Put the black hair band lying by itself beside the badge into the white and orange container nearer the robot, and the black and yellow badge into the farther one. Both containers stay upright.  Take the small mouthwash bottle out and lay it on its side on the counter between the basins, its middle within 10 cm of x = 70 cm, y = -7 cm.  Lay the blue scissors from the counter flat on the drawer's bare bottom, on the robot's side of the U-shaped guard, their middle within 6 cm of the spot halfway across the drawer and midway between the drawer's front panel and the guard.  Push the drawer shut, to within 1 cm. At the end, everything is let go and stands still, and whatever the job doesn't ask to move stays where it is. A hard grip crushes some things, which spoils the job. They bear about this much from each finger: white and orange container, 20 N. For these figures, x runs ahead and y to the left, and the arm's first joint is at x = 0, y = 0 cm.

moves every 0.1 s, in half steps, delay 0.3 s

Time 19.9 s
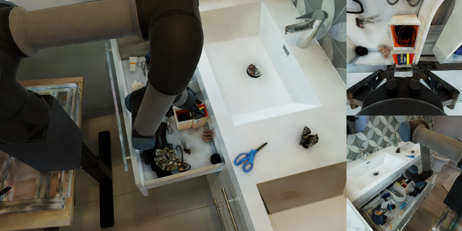C563 R525735374557581513480498598048

hold
R482482495500502504500
R465464489501504507500
R424460496506518522500
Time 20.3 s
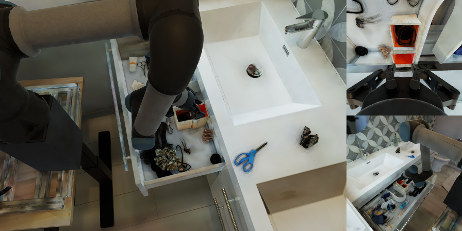C563 R525735374557581513480498598048

R398470507511530534500
R375484535519556543500
R372488557525574541500
R380496584530594537500
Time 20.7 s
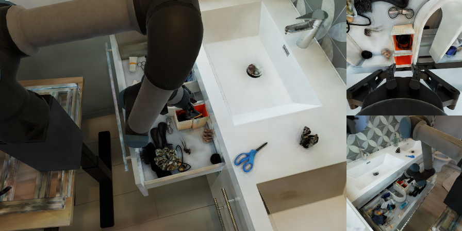C563 R517731373550586512486495599048

R386498592530600533500
R395506597526604528494
R397510594522606526494
R408534582519606520495
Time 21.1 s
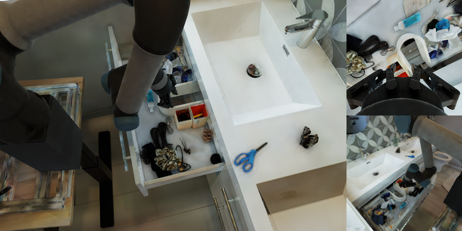C563 R494729384531595507535481592048

R418552573519606515500
R438558553513586510500
R453548538509568508500
R479526518503534504500
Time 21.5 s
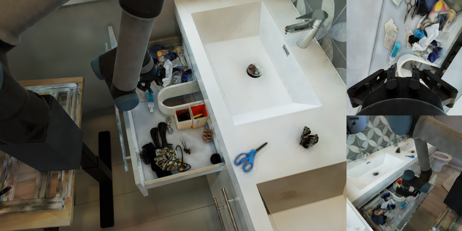C563 R476734400520598504586481547042

R489510508502514501500
R500500500
hold
hold
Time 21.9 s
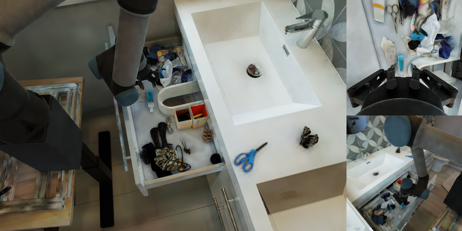C563 R468741406517599502598483510042

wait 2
R497526498
R495554497500498500500
R495572497500496500495
R498568499500496500495
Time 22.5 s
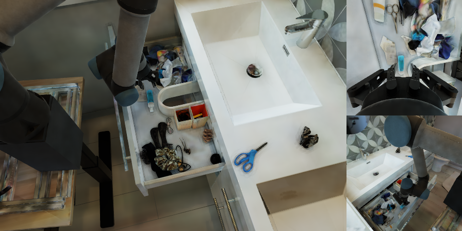C563 R468742406517599502598483511042

R504558500500498500495
R506554501
R506532501
R503514499
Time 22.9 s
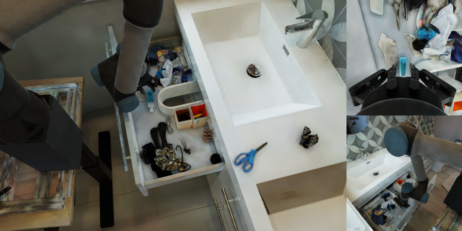C563 R467753406517599502598483513037

hold
hold
R502500501500500500478
R502498501500500500478
